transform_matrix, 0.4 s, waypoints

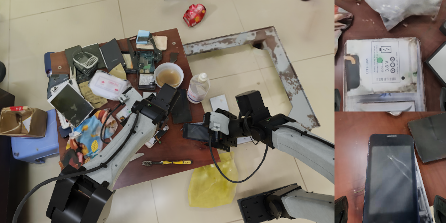R 272 -178 53, 23 60 -77, 93 -36 -1, 84. L 397 43 54, 46 27 -84, 52 -85 1, 97. Camera 146 12 768, 31 -9 -95, -25 -97 1
right matrix: 0.283 0.932 0.228 0.272 0.712 -0.363 0.601 -0.178 0.642 -0.007 -0.766 0.053; gripper: 0.084
left matrix: 0.715 0.523 0.464 0.397 0.446 -0.852 0.273 0.043 0.538 0.012 -0.843 0.054; gripper: 0.097

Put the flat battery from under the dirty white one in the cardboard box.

right matrix: 0.324 0.922 0.212 0.276 0.722 -0.386 0.574 -0.173 0.611 -0.033 -0.791 0.033; gripper: 0.085
left matrix: 0.791 -0.097 0.604 0.403 -0.072 -0.995 -0.065 0.015 0.607 0.008 -0.794 0.094; gripper: 0.078
